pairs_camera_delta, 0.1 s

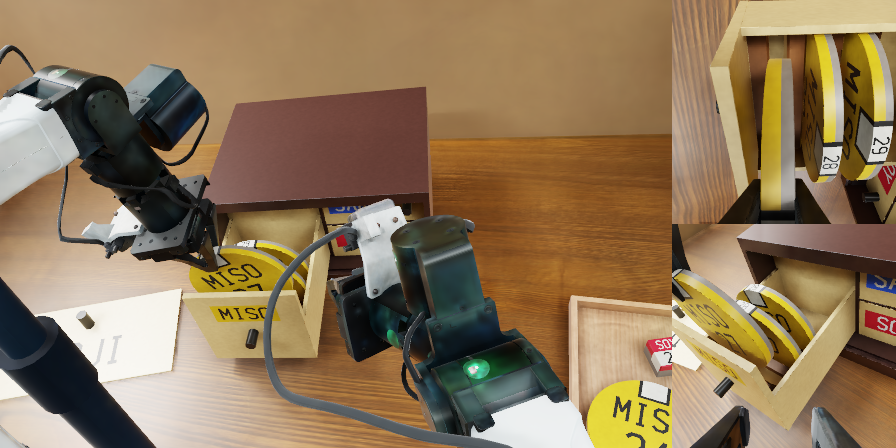R 11 64 609, -48 -17 86, 86 -30 42, 26. L -150 41 690, 35 62 70, 8 -77 63, 12. Camera 700, -16 -69 -71

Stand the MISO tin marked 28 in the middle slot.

R: position x=+1 y=+1 z=+5 rotation rx=-1.0 ry=+0.8 rz=+0.6 grip=+1 | L: grip=-12
